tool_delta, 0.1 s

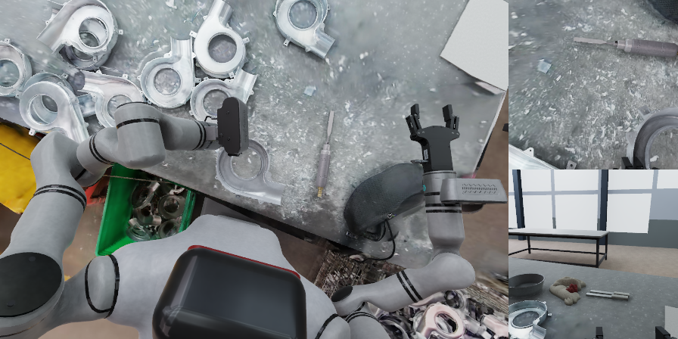R 382 547 88, 3 27 96, 100 -2 -3, 64. L -32 650 37, 43 90 2, 3 1 -100, 5. Camera 748, -1 100 -7, 100 1 0

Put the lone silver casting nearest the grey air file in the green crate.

L472506483499499502495
